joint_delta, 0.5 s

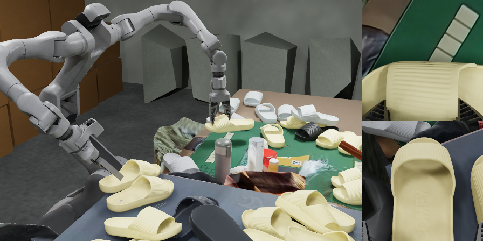R joints -149 -69 75 -95 43 5 64, 307 -445 178, 32 55 -77, 87 -50 0, 119. L joints -69 47 144 -98 111 -50 28, 506 332 125, 7 3 -100, 86 51 7, 75. Camera 1026 -1664 879, -32 88 -34, 94 34 0

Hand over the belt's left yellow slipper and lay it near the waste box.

R500491488498500500482500 L504500484500460468466493
